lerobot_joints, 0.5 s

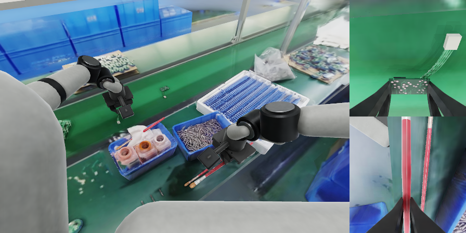R joints -62 58 -87 -133 -23 35 -66, 339 -95 66, -2 0 -100, 82 57 -1, 7. L joints -48 36 -39 -62 -59 -46 -59, 596 291 38, 17 9 -98, -52 86 -1, 43. Torso joints 560. Base. Camera 63 60 539, 70 1 -71, 1 -100 0
{"right_j1.pos": -61.6, "right_j2.pos": 58.0, "right_j3.pos": -87.2, "right_j4.pos": -133.2, "right_j5.pos": -23.2, "right_j6.pos": 35.3, "right_j7.pos": -65.7, "right_grip.pos": 8, "left_j1.pos": -47.8, "left_j2.pos": 36.4, "left_j3.pos": -38.9, "left_j4.pos": -61.7, "left_j5.pos": -59.5, "left_j6.pos": -46.2, "left_j7.pos": -59.1, "left_grip.pos": 47, "t1.pos": 560.0, "forward.pos": 0.0, "left.pos": 0.0, "turn_left.pos": 0.0}

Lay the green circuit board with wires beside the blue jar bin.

{"right_j1.pos": -65.1, "right_j2.pos": 58.4, "right_j3.pos": -87.9, "right_j4.pos": -133.6, "right_j5.pos": -20.9, "right_j6.pos": 35.1, "right_j7.pos": -65.5, "right_grip.pos": 3, "left_j1.pos": -48.5, "left_j2.pos": 37.1, "left_j3.pos": -39.2, "left_j4.pos": -62.4, "left_j5.pos": -58.3, "left_j6.pos": -46.2, "left_j7.pos": -59.9, "left_grip.pos": 42, "t1.pos": 560.0, "forward.pos": 0.0, "left.pos": 0.0, "turn_left.pos": 0.0}
